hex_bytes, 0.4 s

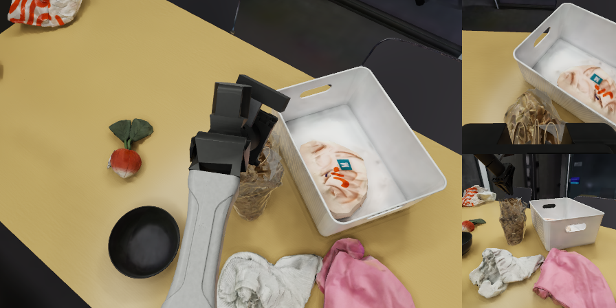R 39 614 327, 40 71 58, 83 -1 -56, 17. Camera 863, -1 89 45, 100 1 0

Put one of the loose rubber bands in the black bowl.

7B17DC84A802809806C31
